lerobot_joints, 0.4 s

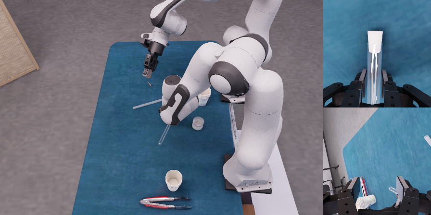R joints 43 -11 -46 -149 71 132 -84, 464 -130 231, 26 78 -57, -19 -54 -82, 50. L joints -27 15 -8 -152 8 167 21, 335 2 24, 0 0 -100, -95 32 0, 19. Camera 314 730 1182, 5 -57 -82, -100 -9 0
{"right_j1.pos": 42.7, "right_j2.pos": -11.0, "right_j3.pos": -45.9, "right_j4.pos": -148.8, "right_j5.pos": 70.8, "right_j6.pos": 131.7, "right_j7.pos": -84.3, "right_grip.pos": 59, "left_j1.pos": -26.7, "left_j2.pos": 14.7, "left_j3.pos": -7.8, "left_j4.pos": -152.0, "left_j5.pos": 8.2, "left_j6.pos": 166.7, "left_j7.pos": 21.1, "left_grip.pos": 22}

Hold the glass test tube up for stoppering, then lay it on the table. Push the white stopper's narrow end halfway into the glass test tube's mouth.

{"right_j1.pos": 42.7, "right_j2.pos": -11.2, "right_j3.pos": -45.9, "right_j4.pos": -148.9, "right_j5.pos": 70.8, "right_j6.pos": 131.7, "right_j7.pos": -84.4, "right_grip.pos": 58, "left_j1.pos": -26.6, "left_j2.pos": 14.7, "left_j3.pos": -7.8, "left_j4.pos": -152.2, "left_j5.pos": 8.2, "left_j6.pos": 166.8, "left_j7.pos": 21.2, "left_grip.pos": 43}
